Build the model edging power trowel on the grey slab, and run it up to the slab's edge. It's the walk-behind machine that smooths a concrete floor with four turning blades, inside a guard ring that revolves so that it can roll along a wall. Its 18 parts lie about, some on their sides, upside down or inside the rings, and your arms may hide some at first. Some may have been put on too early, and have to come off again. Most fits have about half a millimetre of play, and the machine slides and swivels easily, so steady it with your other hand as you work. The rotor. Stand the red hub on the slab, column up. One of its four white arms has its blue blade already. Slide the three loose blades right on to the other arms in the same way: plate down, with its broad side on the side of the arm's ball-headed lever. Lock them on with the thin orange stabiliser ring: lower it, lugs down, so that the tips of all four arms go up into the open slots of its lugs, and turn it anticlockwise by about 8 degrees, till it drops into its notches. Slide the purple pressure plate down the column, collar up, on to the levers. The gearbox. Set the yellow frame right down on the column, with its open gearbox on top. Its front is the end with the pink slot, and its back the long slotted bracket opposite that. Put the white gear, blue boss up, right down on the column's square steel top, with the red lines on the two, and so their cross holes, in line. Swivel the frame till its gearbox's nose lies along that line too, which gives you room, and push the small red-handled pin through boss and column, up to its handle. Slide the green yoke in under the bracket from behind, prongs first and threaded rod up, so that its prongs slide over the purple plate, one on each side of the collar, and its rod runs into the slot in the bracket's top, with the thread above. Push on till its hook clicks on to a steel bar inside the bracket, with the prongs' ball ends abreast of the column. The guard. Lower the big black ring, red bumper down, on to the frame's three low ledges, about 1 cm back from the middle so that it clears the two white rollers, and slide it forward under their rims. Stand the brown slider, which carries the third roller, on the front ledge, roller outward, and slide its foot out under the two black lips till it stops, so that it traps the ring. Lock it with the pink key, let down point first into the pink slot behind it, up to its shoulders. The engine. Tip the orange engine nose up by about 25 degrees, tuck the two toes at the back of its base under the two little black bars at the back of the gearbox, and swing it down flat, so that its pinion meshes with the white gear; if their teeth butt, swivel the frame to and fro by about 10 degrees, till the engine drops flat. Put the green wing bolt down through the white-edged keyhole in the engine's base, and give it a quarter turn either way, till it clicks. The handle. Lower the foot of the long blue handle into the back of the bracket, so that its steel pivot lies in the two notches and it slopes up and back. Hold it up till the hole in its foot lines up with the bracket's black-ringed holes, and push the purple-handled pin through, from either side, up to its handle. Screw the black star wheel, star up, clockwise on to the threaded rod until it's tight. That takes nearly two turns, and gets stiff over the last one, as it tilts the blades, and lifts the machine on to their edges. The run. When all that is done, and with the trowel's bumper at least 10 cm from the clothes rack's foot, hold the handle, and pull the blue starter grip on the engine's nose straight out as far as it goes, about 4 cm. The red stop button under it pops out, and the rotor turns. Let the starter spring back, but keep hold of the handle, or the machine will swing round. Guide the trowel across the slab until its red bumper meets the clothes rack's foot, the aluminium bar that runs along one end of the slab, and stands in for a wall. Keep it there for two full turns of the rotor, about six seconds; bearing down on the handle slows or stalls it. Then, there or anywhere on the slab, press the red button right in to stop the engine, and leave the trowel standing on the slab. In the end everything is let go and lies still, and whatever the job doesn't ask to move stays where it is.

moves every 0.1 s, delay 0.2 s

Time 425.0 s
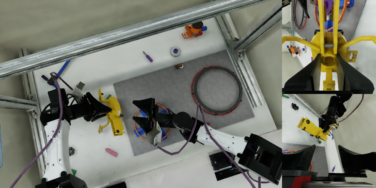C579 R492693270400504507502423564086 L466706274571563532451577459030

R495488501502498505500 L520458500497493477490
R497494502501499503500 L516459501498495479490
R499498501 L515461500498496481490
L514462499498497481490
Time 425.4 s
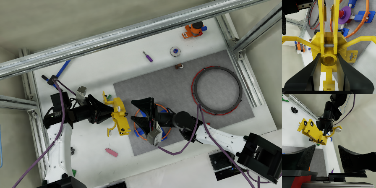C579 R491690270400499505504422563086 L471702272579552534471579446030

L513464498499498483490
R500502500 L513464497499498483490
R500502500 L513464496499498482490
R500502500 L511465497501498485490
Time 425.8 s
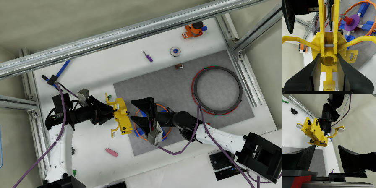C579 R490689270400498504504422562086 L474700272583545534483578439030

R500502500 L508467498503499488490
R500502500 L506468501505500492490
R500502500 L505469500506501493490
L505471500506501494490
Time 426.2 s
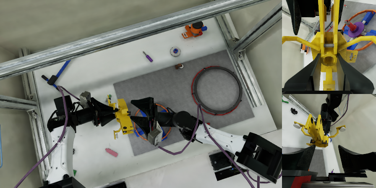C579 R490689270400498504504422562086 L475698271585540535492575435030

L505471499506502494490
L504473499506502495490
L503480500505501496490
L501487501503501497490
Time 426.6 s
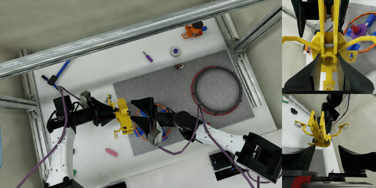C579 R490689270400498504504422562086 L476695271586537536494577436030

L500494501
L500499502
L500502501
L500504501
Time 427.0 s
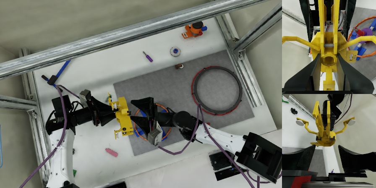C579 R490689270400498504504422562086 L477690271588532536496580439030

L500504501
L499504501
L499504501
L499504501
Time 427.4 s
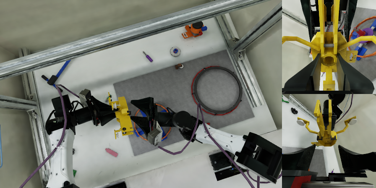C579 R490690270400498504504422563086 L477690271588532536496580440030

L499504501
L499504501
L499504501
L499504501
L500504500
L500503500
L500502500
L500502500
R497498498 L500502500
R493497496501500500500 L500502500
R488496496502500500500
R484496495 L500502500
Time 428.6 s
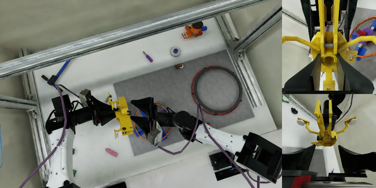C579 R490690270400498504504422563086 L477690272588532536496579439030

R487499496
R488501496
R490501498
R489501499
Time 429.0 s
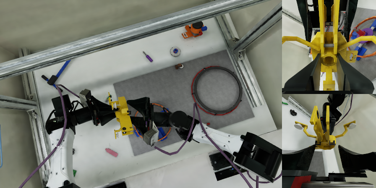C579 R486688270400498503504422562086 L477690272588532536496579439030

R489500499
R490500498
R490500498
R491500498
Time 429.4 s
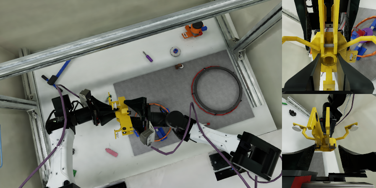C579 R484688270400498503504422563086 L477690272588532536496579439030

R493500498
R496501498
R498501498
R498500498
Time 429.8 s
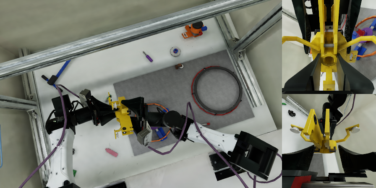C579 R481688270400498503504422563086 L477690272588532536496579439030

R498500498
R498500498
R499500498
hold
hold
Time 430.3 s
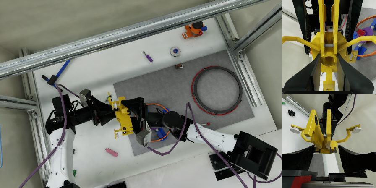C579 R481689270400498504504422562086 L477690272587532536496579439030

hold
hold
hold
R500500499500499500460
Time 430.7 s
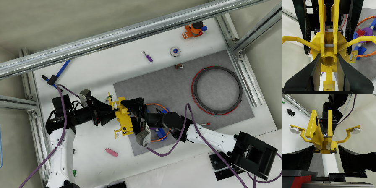C579 R481689270400498504504421561086 L477690272588532536496579439030

R500499499500499500460
R500499500500499500460
R500499500500500500460
R500498500500499500460
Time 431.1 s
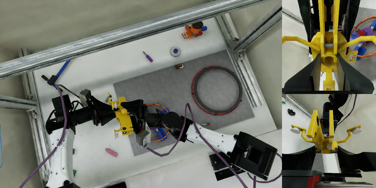C579 R481689270400499504504421561070 L477690272588532536496579439030

R500498500500499500460
hold
hold
hold
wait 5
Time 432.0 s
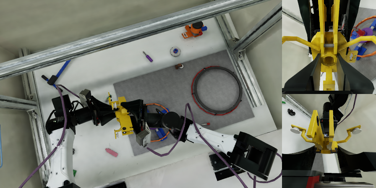C579 R481689270400499504504421561070 L477690272588532536496579439030

L500500500500500500521
L500500500500500500521
L500500500500500500520
R500495500
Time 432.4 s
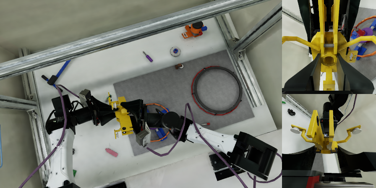C579 R481689269400500504502421562070 L477690272588532536496579439039

R500491502502501504490
R500491502502502504490
R500491502502502504490
R500491501502501504490 L499500500
R501493502502501503490 L498500499
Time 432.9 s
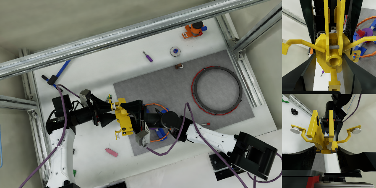C579 R481691269400502503500422563070 L477690272588532536496579439050

R501496502 L495499498
L492498498
L487496496
R501502501 L482493496500499500500
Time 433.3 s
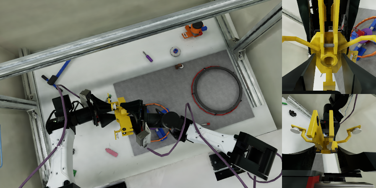C579 R480688269400499503503421561070 L477690271588532535496579439050

R501503501 L476490495
R501503501 L475488492
R500497502495501497490 L478489491
R499491504490501495490 L482490490
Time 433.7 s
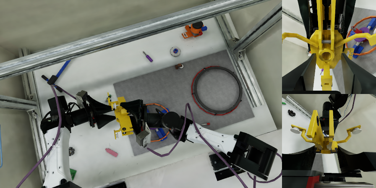C579 R481688269400498503504421561070 L472690270587533536495579439050

R497484506484502493490 L489492493
R497473508479503492490 L494493495
R499468509475504491490 L497494498
R501472509472505490490 L496495500
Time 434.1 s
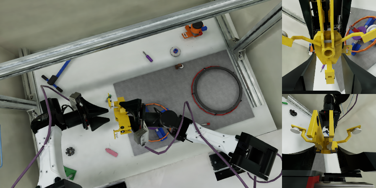C579 R479688270400503504500425566070 L468688268587533536495579439050

R504482508470506487490 L496495501
R506492507468506485490 L496495502
R508498505468507484490 L496496502
R510497504468507485490 L497497502
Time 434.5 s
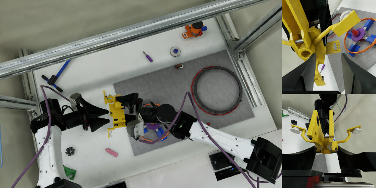C579 R477677273401509507500440580070 L468688267588533535495579439050

R512496503468508486490 L498499501
R512496501468508486490
R513498501468509486490
R513501500468510485490
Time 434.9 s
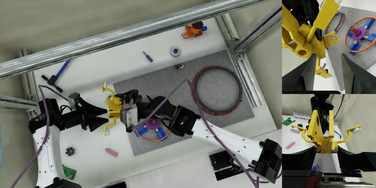C579 R477674274403522509500462593070 L467687267587533536495579439050

R513507499468511484490
R513514499467511483490
R515519499467512483490
R516521499467512483490
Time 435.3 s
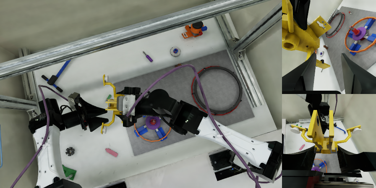C579 R478666275405531510506484599070 L467687267588532536496579439050

R518519498467513483490
R517515497468513484490
R518514495469514484490
R519515494469514484490
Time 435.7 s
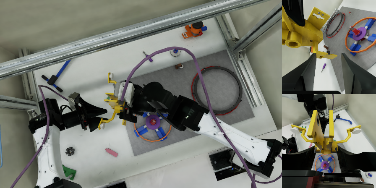C579 R481667275411544511516508598070 L467687267588532536496579439050

R517516494475511487490
R514517495482508489490
R511517496487505492490
R508513497491503494490
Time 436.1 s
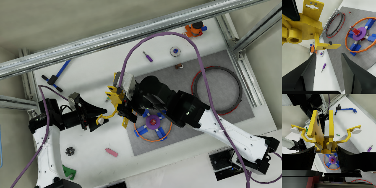C579 R483667275416553511528526592070 L467687267588532536496579439050

R505509498493502496490
R505508499494501496490
R504507499495501497490
R503505500496500498490
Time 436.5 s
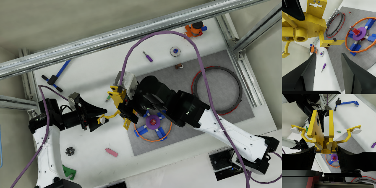C579 R485669274419557510532530590070 L467687267588532536496579439050

R502502498
R500499497
R499498497
R498498498
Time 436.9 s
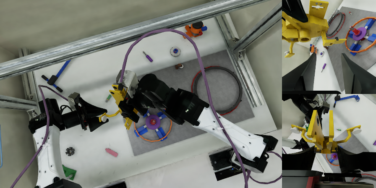C579 R486671274421560509535532588070 L467687267588532536496579439050

R498499499
hold
hold
hold
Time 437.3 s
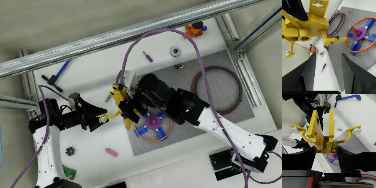C579 R486671274420560508534533588070 L467687267588532536496579439050

R502499499495504498490
R506500498489508495490
R510501497483512492490
R514505496479515489490
R518511496477517486490
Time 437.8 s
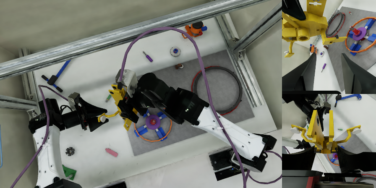C579 R485669274421560508536536586070 L467687267588532536496579439050

R520514495476518485490
R522517494476519484490
R524518494477519484490
R524518494477520484490
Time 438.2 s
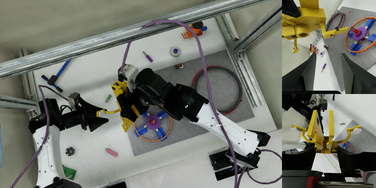C579 R487669273426568505550548572070 L467687267588532536496579439050

R524517494478521484490
R523518495479521483490
R523519494479521483490
R523520494479522483490
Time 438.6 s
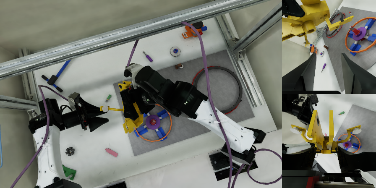C579 R491672271435576502565555552070 L467687267588532536496579439050

R525522493479522482490
R525522494480523482490
R525523494481523482490
R525524494482523482490
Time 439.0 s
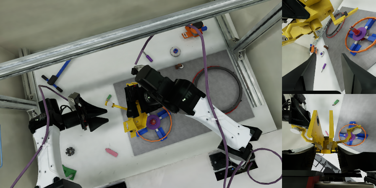C579 R495675270444583498579554529070 L467687267588532536496579439050

R526527493481523481490
R528531492481523479490
R529530491481523479490
R530531490482523479490
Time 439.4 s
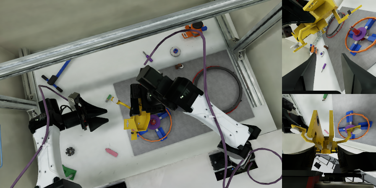C579 R499679269453588495588547505070 L467687267588532536496579439050

R531533490482523479490
R532532489484524479490
R533528489485524479490
R533525489487523480490
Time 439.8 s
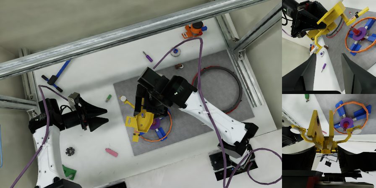C579 R503689268465593488593532480070 L467687267588532536496579439050

R531520489489521483490
R528514490492517486490
R525510491494514488490
R522506493496512490490
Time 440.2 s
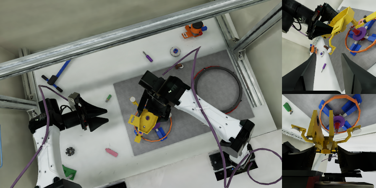C579 R508699266478596481590513459070 L467687267588532536496579439050

R522506492496510490490
R522503492497508492490
R521502493498505493490
R520502493498504494490
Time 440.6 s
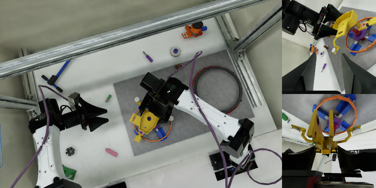C579 R510704266481596479586506450070 L467687267588532536496579439050

R519501493499503494490
R519502493499503494490
R518502492499502495490
R518502492499501495490
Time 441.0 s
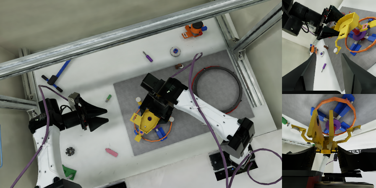C579 R510706266482596479585505447070 L467687267588532536496579439050

R518500492499501495490
R518497492499501495490
R518495492499501495490
R519495491499501494490
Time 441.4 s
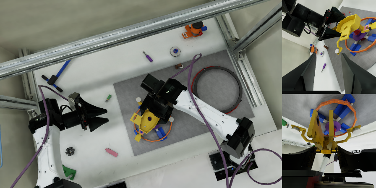C579 R510708266482596479585505447070 L467687267588532536496579439050

R520495491498501494490
R518495492498501495490
R515496493498501495490
R512499494498501495490
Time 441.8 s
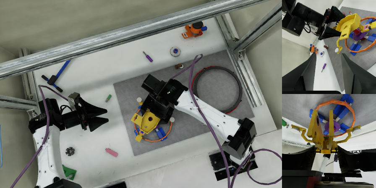C579 R511707265482596480585505447070 L467687267588532536496579439050

R506502496498500497490
R502504499
R499503500
R498502501
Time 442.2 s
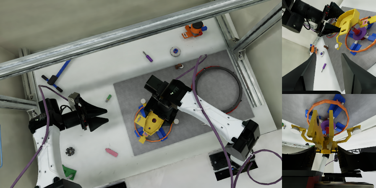C579 R515706264486597478584500446070 L467687267588532536496579439050

R497501501
R497501501
R497501501
R498501501
R498501501
R498501501
R498501501
R498501501
R498501500
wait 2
